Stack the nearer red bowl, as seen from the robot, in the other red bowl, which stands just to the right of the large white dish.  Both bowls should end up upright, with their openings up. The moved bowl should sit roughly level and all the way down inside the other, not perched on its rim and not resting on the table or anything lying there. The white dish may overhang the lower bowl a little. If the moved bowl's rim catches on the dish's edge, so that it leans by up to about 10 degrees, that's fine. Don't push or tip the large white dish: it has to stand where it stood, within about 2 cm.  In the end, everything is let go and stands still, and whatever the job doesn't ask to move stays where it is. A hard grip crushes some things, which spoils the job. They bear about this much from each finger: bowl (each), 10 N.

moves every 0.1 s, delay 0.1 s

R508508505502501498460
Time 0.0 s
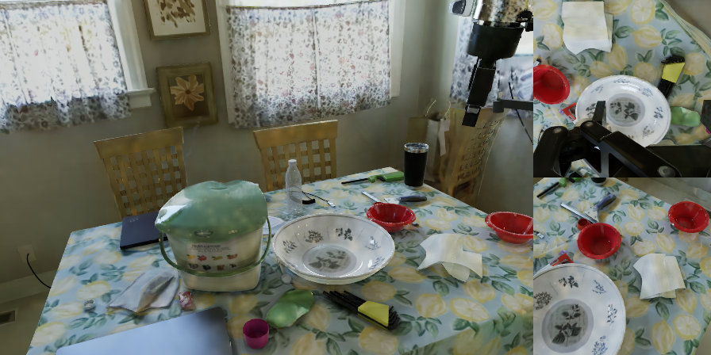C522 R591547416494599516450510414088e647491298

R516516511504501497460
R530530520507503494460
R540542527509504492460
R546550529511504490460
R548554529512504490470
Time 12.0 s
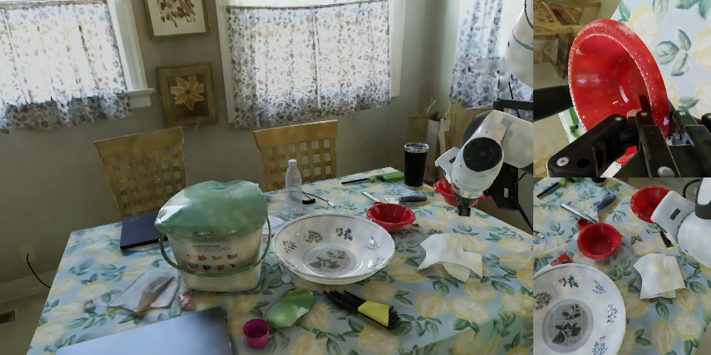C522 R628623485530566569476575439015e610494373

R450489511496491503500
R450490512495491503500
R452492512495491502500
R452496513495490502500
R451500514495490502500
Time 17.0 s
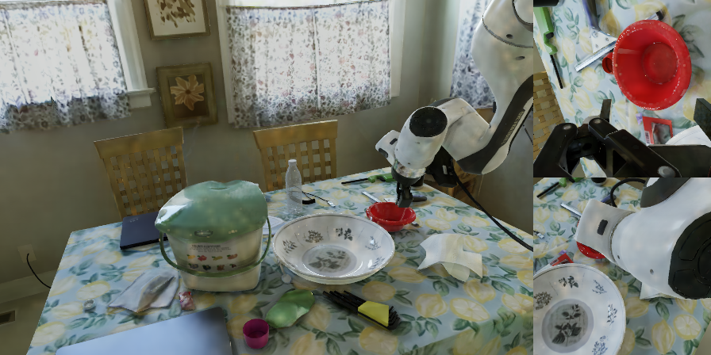C522 R587614487510574567488567427087e603492369

R501496489
R500495492
R500494494
R500496497
R500498498
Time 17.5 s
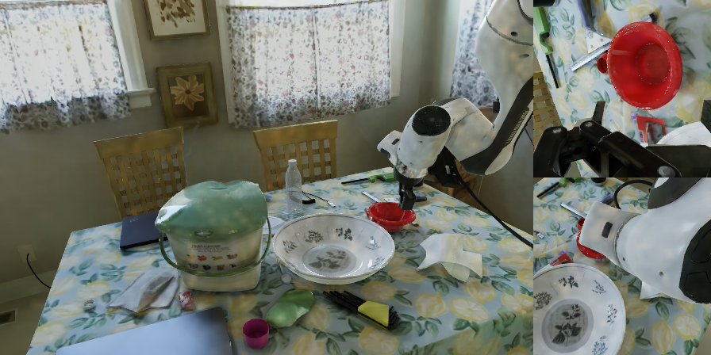C522 R587613484509575566489566426089e603491368

hold
hold
R499502502
R499501502
R499501502
R500501502
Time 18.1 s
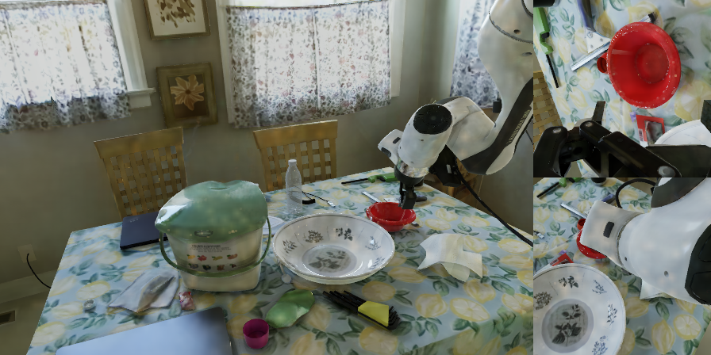C522 R587613484509575566489566426089e603491367

R500501502
R500501502
R500501502
R500501502
R500501502
R500501502
R500501502
R500501502
R500501502
R500501502
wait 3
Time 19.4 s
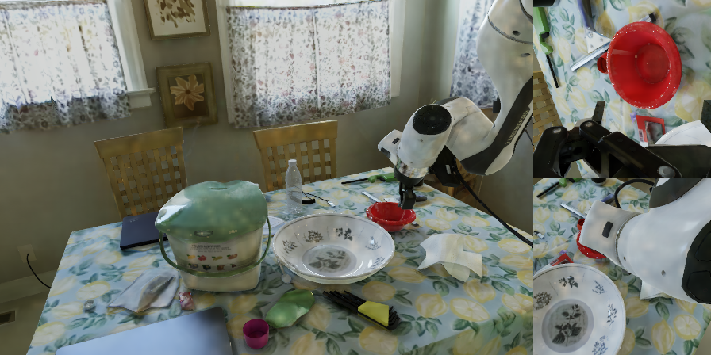C522 R587613484509575566489566426089e603491367

done
